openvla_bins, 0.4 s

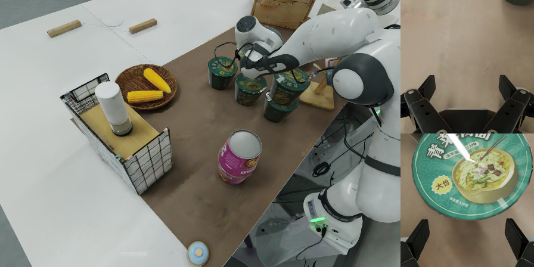R 660 -497 1180, -58 59 57, -22 -78 59, 88. L 245 -328 1078, 24 15 96, 75 59 -29, 88. Camera 755, 7 -55 -83

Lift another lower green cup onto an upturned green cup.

103 130 136 128 127 128 255 128 128 128 128 128 128 255
